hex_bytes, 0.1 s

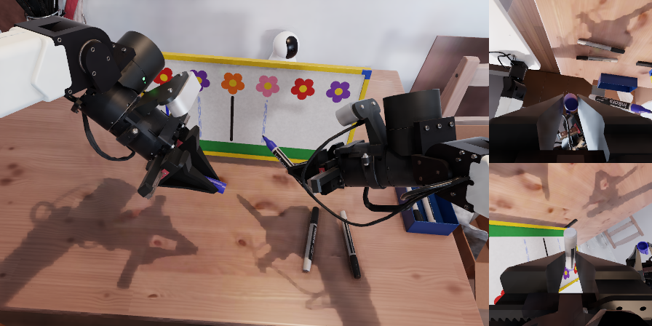R 92 409 336, -73 56 39, -65 -40 -65, 12. L -37 377 284, 72 66 -22, 13 18 98, 15. Camera 586, 2 76 65, 100 -3 0

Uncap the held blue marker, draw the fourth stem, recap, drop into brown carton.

8568397E077B821747FFF7F7800813800800800FFF
